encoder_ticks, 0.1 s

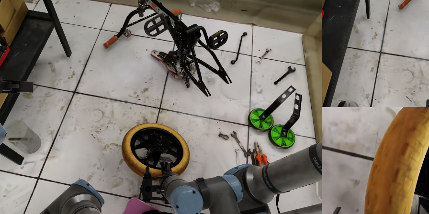R joints 11 -62 -153 -50 63 8, 205 -42 93, 43 16 -89, 90 -1 44, 88. L joints -45 -53 -110 -87 69 42, 373 376 426, 49 -2 -87, -3 -100 1, 88. Camera -20 0 1056, 47 -4 -88, -2 -100 3
2173,1339,311,1477,2765,2138,88,1532,1450,794,1063,2833,2527,88

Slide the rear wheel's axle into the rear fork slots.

2167,1331,305,1493,2766,2131,88,1532,1450,794,1063,2833,2527,88
